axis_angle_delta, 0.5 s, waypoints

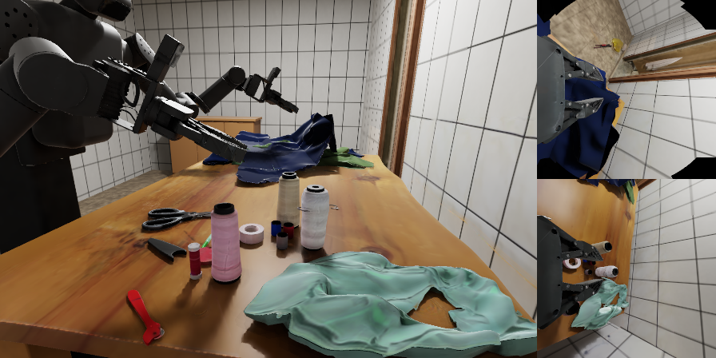R 467 -222 198, 88 14 -45, 16 -99 0, 46. L 557 705 238, 77 45 -46, 51 -86 0, 44. Camera 568 -727 296, -9 96 -28, 100 10 1

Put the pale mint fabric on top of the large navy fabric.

right position: 10.6 -10.6 -1.0; rotation: 0.05 0.25 -0.97 19.9; gripper: 4.5
left position: 0.0 0.0 0.0; gripper: 4.5
